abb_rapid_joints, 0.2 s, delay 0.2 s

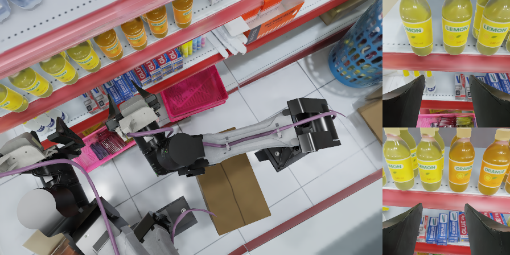R joints 71 114 84 58 66 -27, 314 148 752, 98 4 20, 4 -100 2, 55. L joints 21 48 41 7 21 -1, 326 329 741, 100 0 2, 0 -100 1, 58. Camera 78 109 1229, 18 -11 -98, -50 -87 0
T_ROB_R: MoveAbsJ [71.4,114.1,84.1,58.4,65.9,-27.2], vmax, fine, tool0;
T_ROB_R: g_MoveTo 55.4;
T_ROB_L: MoveAbsJ [20.9,47.5,41.0,7.4,20.6,-0.8], vmax, fine, tool0;
T_ROB_L: g_MoveTo 57.8;

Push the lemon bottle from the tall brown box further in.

Stop;
